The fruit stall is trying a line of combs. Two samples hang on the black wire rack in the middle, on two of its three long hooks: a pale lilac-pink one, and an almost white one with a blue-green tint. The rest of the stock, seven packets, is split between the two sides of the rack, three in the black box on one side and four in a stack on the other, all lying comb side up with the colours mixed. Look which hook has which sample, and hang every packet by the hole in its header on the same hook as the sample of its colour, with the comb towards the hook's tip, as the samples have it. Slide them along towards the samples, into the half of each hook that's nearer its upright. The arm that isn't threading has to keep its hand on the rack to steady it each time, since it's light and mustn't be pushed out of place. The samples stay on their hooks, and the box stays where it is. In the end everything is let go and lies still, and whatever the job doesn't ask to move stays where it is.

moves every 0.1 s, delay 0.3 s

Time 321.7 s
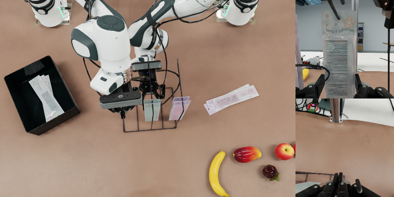C570 R475694303499590456402491484006e394615418 L502719316511500401401500489071e573633415

R500503502 L500500513
R500503502 L502500528501500498500
R500503502 L505499541502500497500
R500503502 L518498556506500492500
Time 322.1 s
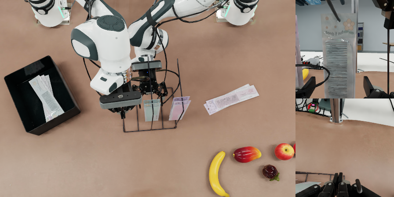C570 R475694303499590456402491484006e394615418 L502719316510500401401500490089e573633416

R500503502 L530496566509499487500
R500503502 L547494565515501481500
R500503502 L561491560518502477500
R500503502 L570491548523505476500
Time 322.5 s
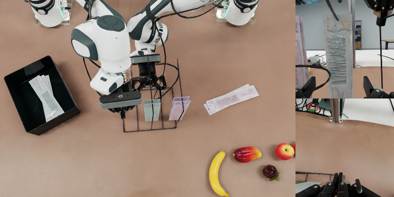C570 R475694303499590456402491484006e394615418 L501720326508504400400505492089e574629418

R500503502 L577493537526506476500
R500503502 L580494527527507477500
R500503502 L580495521527508478500
R500503502 L577497518527509479500
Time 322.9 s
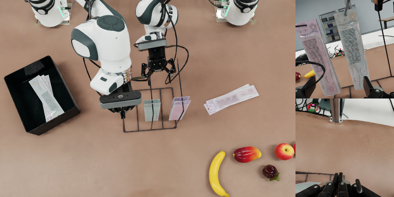C570 R475694303499590456402491484006e394615418 L514720343507519402404528499089e582614427

R500503502 L574499516528509480500
R500503502 L570501512527510482500
R500503502 L567501508527510484500
R500503502 L562503504526510487500
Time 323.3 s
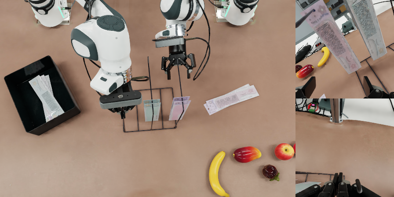C570 R475694303499590456402491484006e394615418 L537721349505548412417550522089e601598439

R500503502 L558505501525510489500
R500503502 L552506498523510491500
R500503502 L547508497522509493500
R500503502 L542509496520508494500
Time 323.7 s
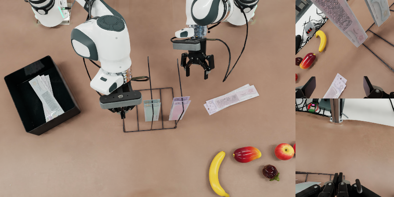C570 R475694303499590456402491484006e394615418 L554723351506567426429555544089e611593446

R500503502 L538509495519508496500
R500503502 L534509495517508497500
R500503502 L531509494516507498500
R500503502 L530510494515507498500
